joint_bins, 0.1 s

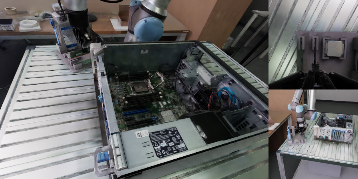R joints -8 -105 147 -132 -90 -213, 93 -291 67, 0 0 -100, -90 -44 0, 2. Camera 686 -271 417, -63 29 -72, 29 95 13

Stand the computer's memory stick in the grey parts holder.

128 129 129 127 128 128 0
